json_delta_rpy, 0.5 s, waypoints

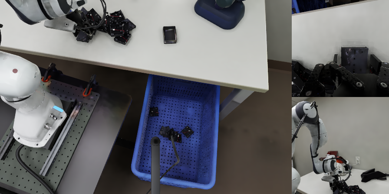R 381 -6 17, 0 -15 -99, 2 99 -15, 78. Camera -152 -481 831, 37 12 -92, 30 -95 0

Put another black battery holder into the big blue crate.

{"arm": {"position": {"x": -1.3, "y": 0.3, "z": 0.3}, "grip": 0.43}}
